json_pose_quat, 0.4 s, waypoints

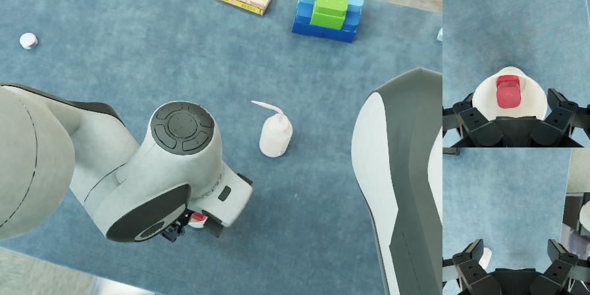R 329 -259 302, -2 -1 -100, -100 1 2, 85. L 284 27 55, -3 1 -100, -94 33 3, 85. Camera 97 -67 865, 35 9 -93, 24 -97 0
{"right": {"position": [0.329, -0.259, 0.302], "rotation": [0.010, 0.705, -0.710, -0.004], "gripper": 0.085}, "left": {"position": [0.284, 0.027, 0.055], "rotation": [0.008, 0.579, -0.815, -0.011], "gripper": 0.085}}

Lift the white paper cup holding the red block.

{"left": {"position": [0.290, 0.022, 0.056], "rotation": [0.004, 0.580, -0.815, -0.003]}}
